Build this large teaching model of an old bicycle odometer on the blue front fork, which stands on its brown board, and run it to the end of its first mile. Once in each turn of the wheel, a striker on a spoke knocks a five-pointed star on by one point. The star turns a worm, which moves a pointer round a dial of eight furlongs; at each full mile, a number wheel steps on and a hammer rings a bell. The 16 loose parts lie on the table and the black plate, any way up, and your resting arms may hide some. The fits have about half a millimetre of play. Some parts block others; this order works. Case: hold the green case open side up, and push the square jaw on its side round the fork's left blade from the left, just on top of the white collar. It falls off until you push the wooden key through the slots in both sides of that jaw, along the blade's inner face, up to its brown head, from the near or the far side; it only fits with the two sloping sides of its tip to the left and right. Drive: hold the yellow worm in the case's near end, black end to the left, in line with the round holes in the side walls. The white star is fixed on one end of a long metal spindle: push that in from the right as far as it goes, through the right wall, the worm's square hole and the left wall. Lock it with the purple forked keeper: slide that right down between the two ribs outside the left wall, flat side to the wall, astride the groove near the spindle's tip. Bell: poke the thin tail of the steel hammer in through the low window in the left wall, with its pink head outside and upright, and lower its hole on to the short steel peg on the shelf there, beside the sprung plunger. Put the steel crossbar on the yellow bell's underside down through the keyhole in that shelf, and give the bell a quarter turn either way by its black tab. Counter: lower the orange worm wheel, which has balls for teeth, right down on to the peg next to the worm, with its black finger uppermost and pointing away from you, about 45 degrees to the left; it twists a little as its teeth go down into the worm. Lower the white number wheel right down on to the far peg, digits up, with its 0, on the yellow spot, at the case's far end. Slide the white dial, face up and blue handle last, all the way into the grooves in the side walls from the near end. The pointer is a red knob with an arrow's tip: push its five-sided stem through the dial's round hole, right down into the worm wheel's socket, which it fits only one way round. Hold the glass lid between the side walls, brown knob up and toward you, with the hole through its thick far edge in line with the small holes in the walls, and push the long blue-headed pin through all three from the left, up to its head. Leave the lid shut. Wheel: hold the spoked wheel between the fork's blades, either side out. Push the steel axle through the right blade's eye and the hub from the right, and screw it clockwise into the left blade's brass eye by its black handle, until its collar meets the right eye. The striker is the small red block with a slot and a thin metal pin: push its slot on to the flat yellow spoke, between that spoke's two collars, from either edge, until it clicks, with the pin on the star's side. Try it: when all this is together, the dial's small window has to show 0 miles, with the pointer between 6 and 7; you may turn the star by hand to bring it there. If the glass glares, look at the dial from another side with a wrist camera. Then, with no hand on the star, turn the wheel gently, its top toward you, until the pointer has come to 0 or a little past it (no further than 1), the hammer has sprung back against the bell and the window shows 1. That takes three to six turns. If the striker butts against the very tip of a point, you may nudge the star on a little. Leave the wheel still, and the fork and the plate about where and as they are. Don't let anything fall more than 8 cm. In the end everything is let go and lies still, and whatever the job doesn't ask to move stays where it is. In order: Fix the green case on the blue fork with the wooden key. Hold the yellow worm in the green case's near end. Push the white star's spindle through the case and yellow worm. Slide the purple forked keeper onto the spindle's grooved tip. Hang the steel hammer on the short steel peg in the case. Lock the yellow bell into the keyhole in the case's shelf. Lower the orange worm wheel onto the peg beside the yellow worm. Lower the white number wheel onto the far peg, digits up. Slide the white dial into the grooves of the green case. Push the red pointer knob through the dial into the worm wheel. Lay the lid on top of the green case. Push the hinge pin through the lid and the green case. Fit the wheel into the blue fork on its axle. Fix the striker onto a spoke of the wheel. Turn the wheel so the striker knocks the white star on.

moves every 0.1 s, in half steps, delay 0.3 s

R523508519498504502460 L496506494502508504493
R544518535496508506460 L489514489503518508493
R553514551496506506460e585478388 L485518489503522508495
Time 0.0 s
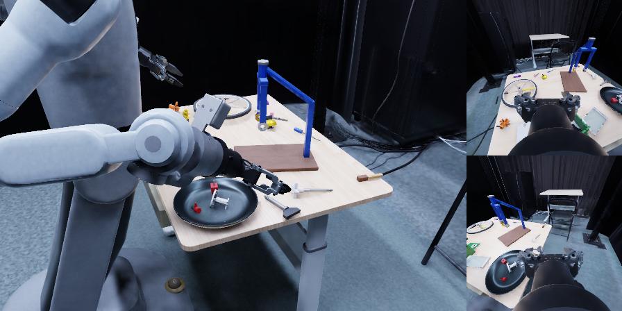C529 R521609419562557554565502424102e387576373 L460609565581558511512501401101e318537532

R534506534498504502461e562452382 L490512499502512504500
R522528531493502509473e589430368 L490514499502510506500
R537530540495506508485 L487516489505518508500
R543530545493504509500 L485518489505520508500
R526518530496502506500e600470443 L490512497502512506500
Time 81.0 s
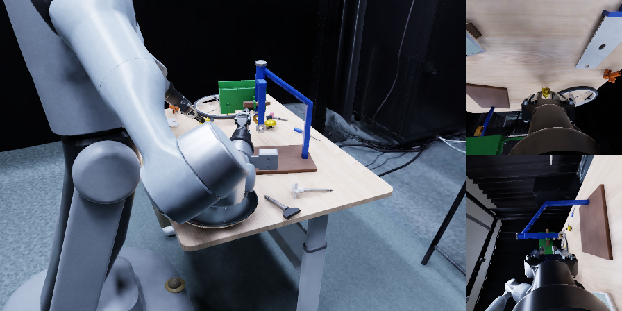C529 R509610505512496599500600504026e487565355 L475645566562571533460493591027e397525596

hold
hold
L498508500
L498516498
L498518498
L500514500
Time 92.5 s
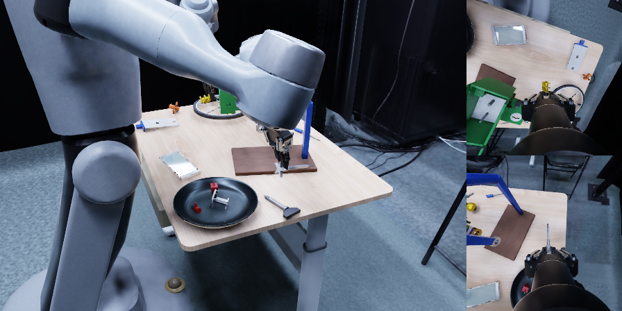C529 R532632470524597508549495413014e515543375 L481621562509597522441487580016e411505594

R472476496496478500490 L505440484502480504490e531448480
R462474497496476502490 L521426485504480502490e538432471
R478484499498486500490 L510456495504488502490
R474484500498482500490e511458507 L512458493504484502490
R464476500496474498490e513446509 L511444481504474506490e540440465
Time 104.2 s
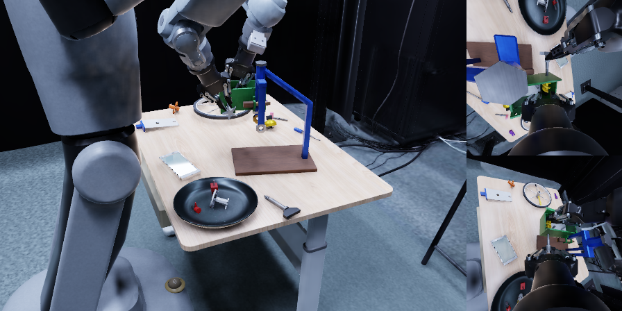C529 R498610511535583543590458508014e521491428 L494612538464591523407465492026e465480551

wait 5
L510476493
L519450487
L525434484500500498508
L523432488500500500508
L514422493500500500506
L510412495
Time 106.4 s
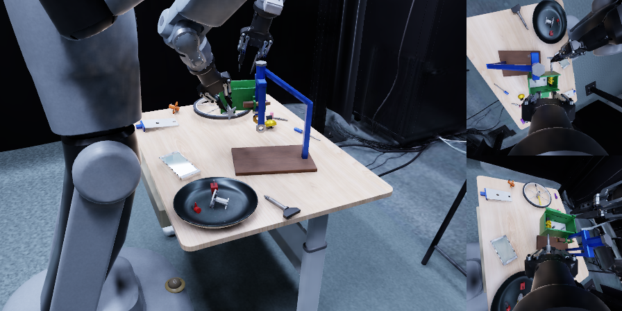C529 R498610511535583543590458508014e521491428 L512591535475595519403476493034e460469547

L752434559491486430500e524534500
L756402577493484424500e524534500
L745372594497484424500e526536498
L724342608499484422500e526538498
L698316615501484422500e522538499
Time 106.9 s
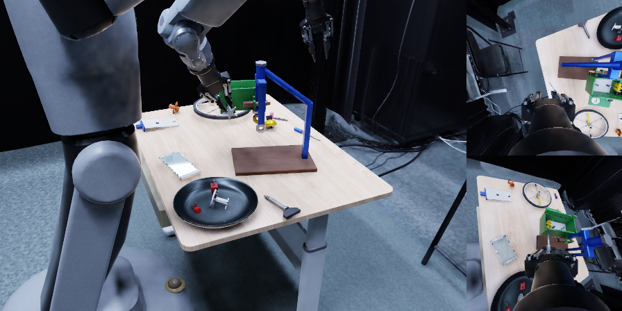C529 R498610511535583543590458508014e521491428 L570582545529595510406530484034e465477547

L660302622503482426500e522538499
L622296618503482430500e520536499
L585302611506484435500e516532499
L554320597506486443500e514528497
L529350576505488454500e512522497
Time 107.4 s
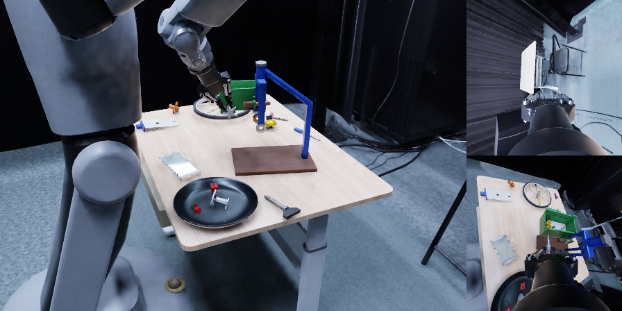C529 R498610511535583543590458508014e521491428 L622538572582555517450583474034e471486547

L512388557504492466500e508516497
L504436534503496480500e504510500
L501476514502498494500e504506500
hold
hold
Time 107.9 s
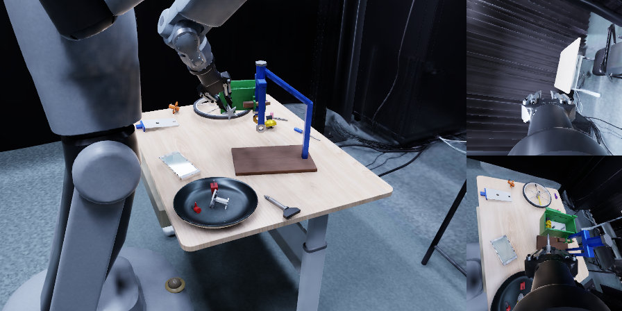C529 R498610511535583543590458508014e521491428 L632500592595515527492596475034e474492547

hold
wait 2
L502506498498500498500e500502500
L504516498492500495500e500508504
L508532497483502491500e501516510
L508548499475502486500e501526516
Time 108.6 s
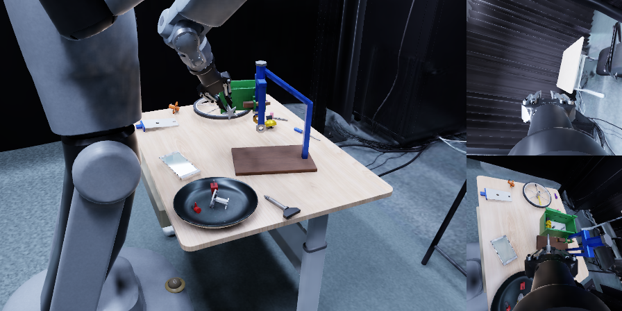C529 R498610511535583543590458508014e521491428 L632498593595514528494597475034e474493547

L505554508467500480500e499530520
L501566514459498479500e499536522
L492578529454492477500e498544526
L481586545448486473500e496548528
L470602562444480472500e494552528
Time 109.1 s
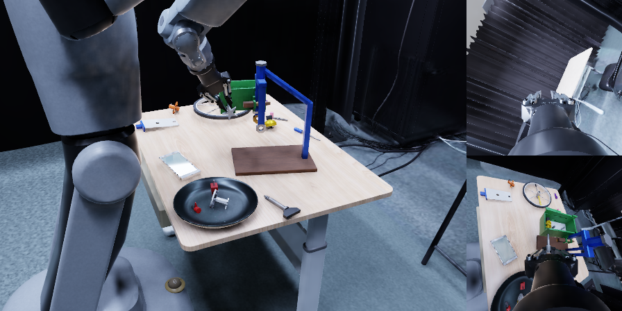C529 R498610511535583543590458508014e521491428 L634507593597506525507589454034e474499550

L453620581442470472500e494558526
L434642595438464476500e490558529
L413662602436456478500e486558529
L391684605439448482500e484560527
L372708591439446490500e484560525
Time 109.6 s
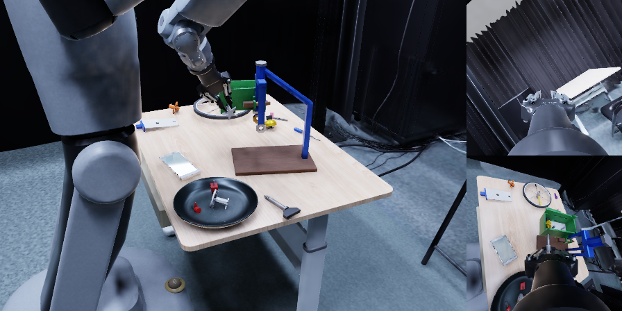C529 R498610511535583543590458508014e521491428 L625533610590498544539550423034e473512557

L351720576439442494500e480554525
L335720555444440500500e478552524
L327722525446442506500e477552520
L324708500451442509500e477548518
L328686477455446513500e477542516
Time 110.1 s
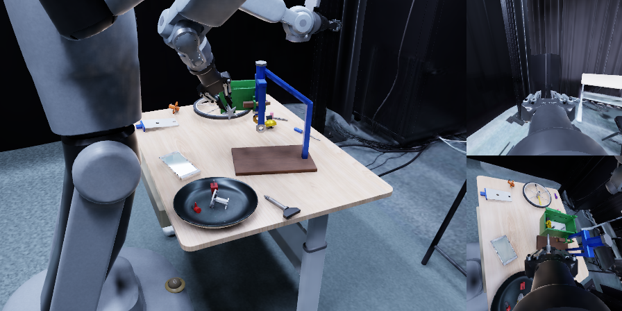C529 R498610511535583543590458508014e521491428 L591584636557523579581500441034e469527563

L343662458459452513500e479536513
L361630453467460512500e481530513
L387600451473468512500e483524511
L417570459481478509500e488518507
L454538475488488505500e494508502
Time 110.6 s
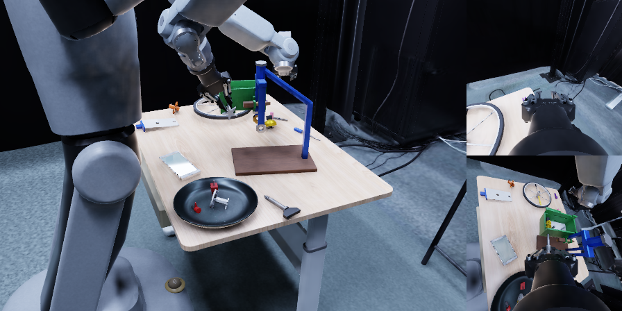C529 R498610511535583543590458508014e521491428 L547634632512561578599494490034e463538567

L481514489496494502500e498504500
L494502498
hold
hold
hold
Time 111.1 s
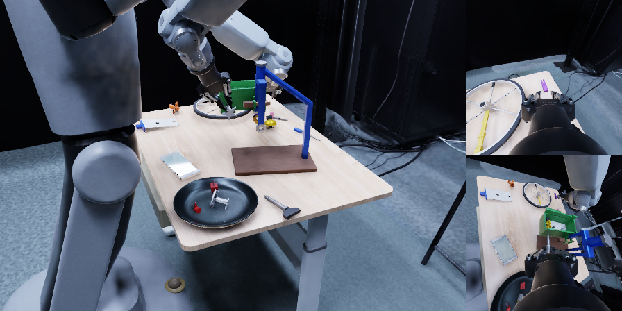C529 R498610511535583543590458508014e521491428 L532647625497570571600499505034e461542569

R500500504
R499500508
R499500508
R499500510
R499500512
R501500510
R501498508
R499498510
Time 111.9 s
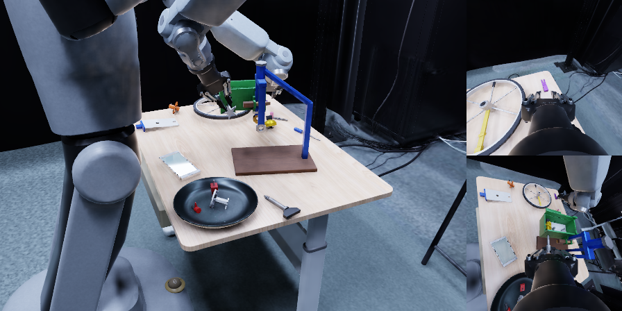C529 R498610512535583543590458508014e521491429 L532647625497570571600499505034e461542569

R499500510
R501500512
R501500512
R499498510
R499498510
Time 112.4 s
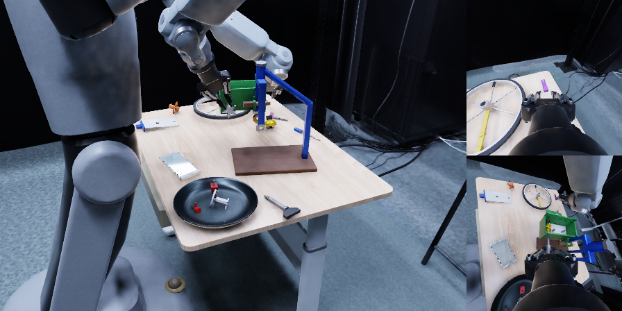C529 R498610514535583543590458508014e521492431 L532647625497570571600499505034e461542569

R501498512
R501500510
R501500510
R499498512
R501498510
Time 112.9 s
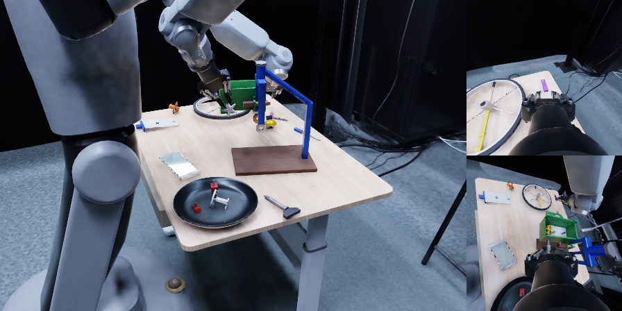C529 R498610516535583543590458508014e520492433 L532647625497570571600499505034e461542569

R501498510
R501498514
R501498514
R501498514e504510502
R501498514e504510502
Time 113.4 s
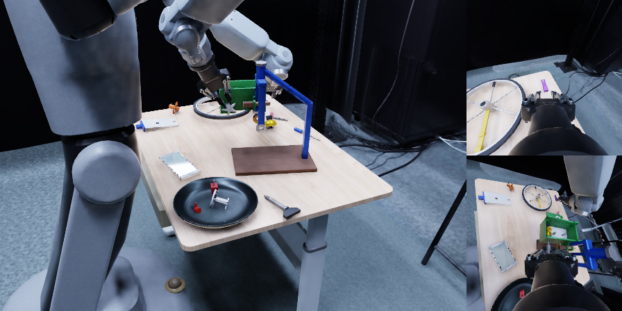C529 R497610518535583543590458508014e520492434 L532647625497570571600499505034e461542569

R501498512
R501498510
R501498514
R500500500
R500500500
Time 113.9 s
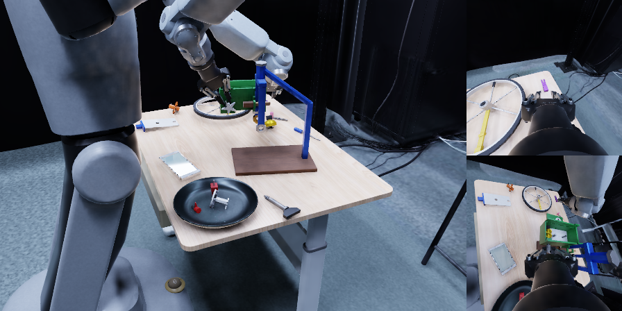C529 R497610520535583543590458508014e521494435 L532647625497570571600499505034e461542569

hold
hold
hold
L499512512498502502500
L498522524
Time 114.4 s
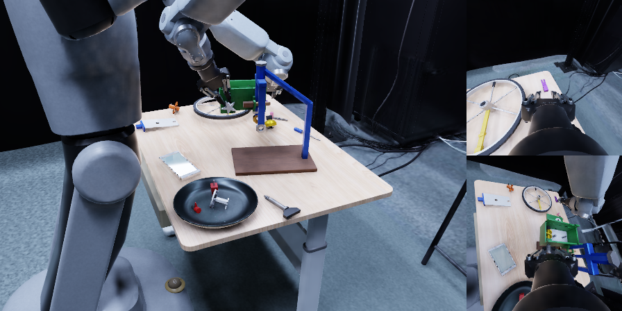C529 R497611521535583543590458508014e521494435 L532647625497570571600499505034e461542568

L496524526
L499518520e490534497
L501510510e486528501
L497512508
L499508512
L501510510
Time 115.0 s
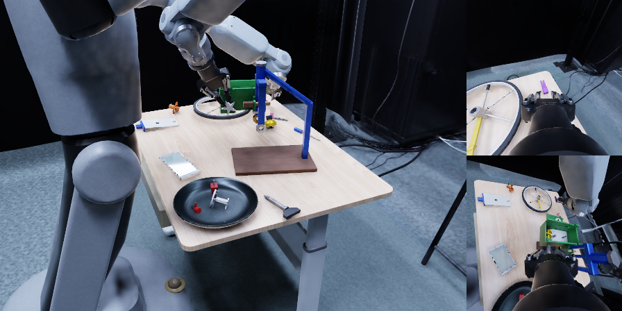C529 R497611521535583543590458508014e521494435 L532651630497570571600500504034e460547567

L501510508
L501510508
L501510510
L502506506
Le494510500
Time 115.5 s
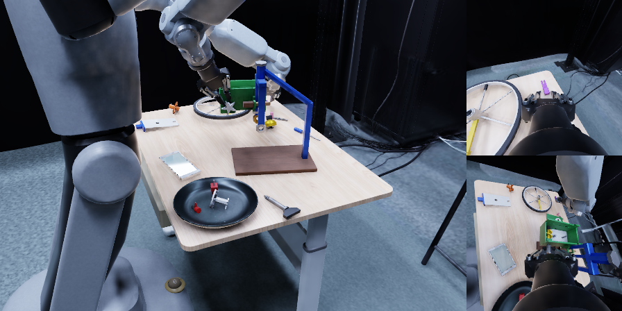C529 R497611521535583543590458508014e521494435 L531653632497571571600500504034e460551566

Le492508503
L498504496498500500472
L498502500500500500472
L498502500500502500482
L500500500498502500487
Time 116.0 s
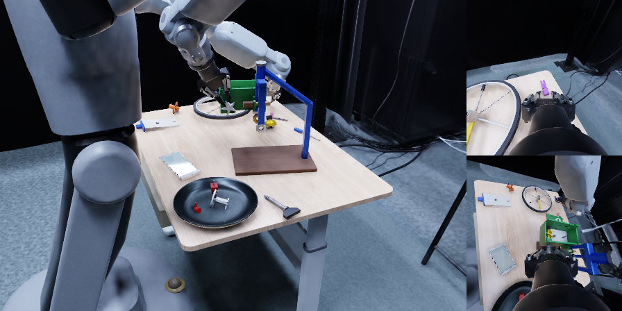C529 R497611521535583543590458508014e521494435 L531654633497571571600500504030e460553565

L500500498498500500488
L502500498500500500488
hold
hold
hold
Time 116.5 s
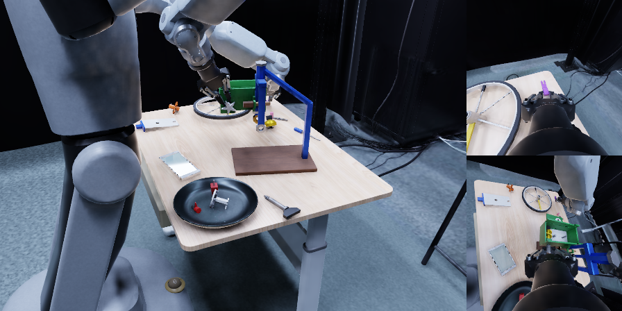C529 R497611521535583543590458508014e521494435 L531654633497571570600500504020e459552566

hold
L500468500
L500434500
L518404507510506499490
L528402504518512503490
L536404502526516504490
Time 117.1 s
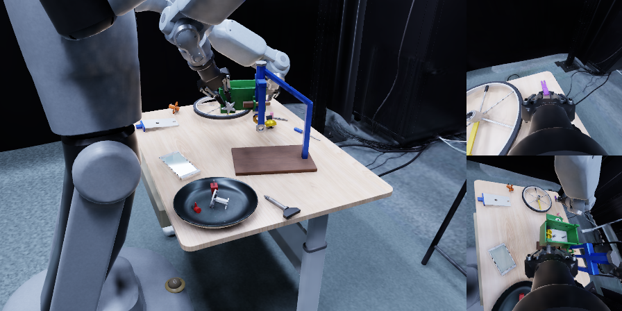C529 R497611521535583543590458508014e521494435 L530650633496571571600501505020e459550567

L541396509532516504490
L543396509532516506490e527444488
L545394509534518504490e529442484
L543388513536518504490
L537396512534516506490
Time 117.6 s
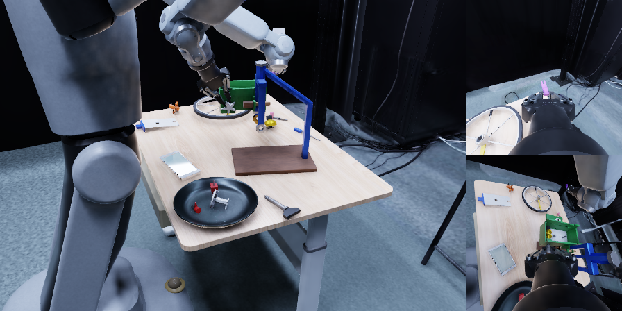C529 R497611521535583543590458508014e521494435 L538624637503553585600503495020e459537571

L543396509534516506490
L543394511534516506490
L539394513534516504490
L539392513534516504490
L539394513532516506490e511464487
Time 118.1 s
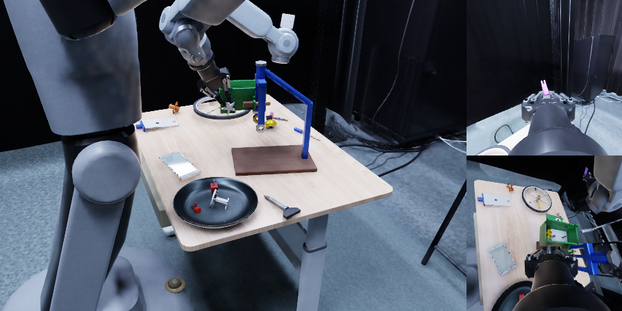C529 R497611521535583543590458508014e521494435 L549596641515523596598512482020e465526568

L541394511532516506490e511466485
L543390511536516504490
L539394513536516504490
L537392516534514504490
L537390516534514504490
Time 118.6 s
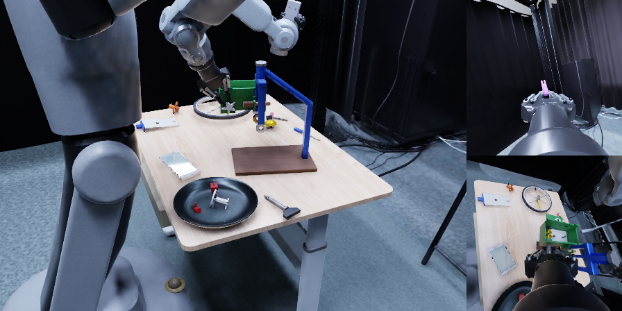C529 R497611521535583543590458508014e521494435 L559568644529494596594523473020e467517565

L530408504534514506490
L522424499536512506490
L515444489537512508490
L509454483535512508490
L505468480535510508490e493514511
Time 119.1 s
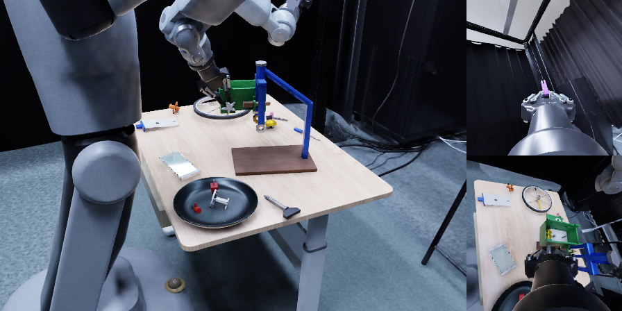C529 R497611521535583543590458508014e521494435 L568542646542466584588536470020e468514564

L502474476537510508490e493520511
L493486480535508510490
L494482476535508510490
L494488472535508510490
L492492468537508510490
